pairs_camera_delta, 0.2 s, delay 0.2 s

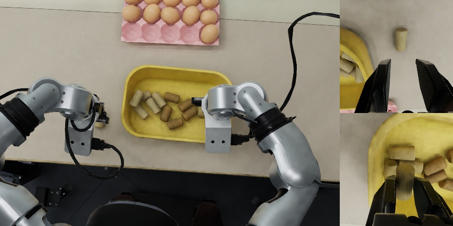R 98 -3 862, 4 12 99, -100 1 4, 19. L -162 5 843, 1 14 99, -98 -17 3, 28. Camera 904, 0 -25 -97

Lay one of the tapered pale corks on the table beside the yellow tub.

R: position x=-2 y=-1 z=-18 rotation rx=-0.1 ry=-0.5 rz=+0.1 grip=-9 | L: position x=+0 y=+0 z=+0 grip=+1
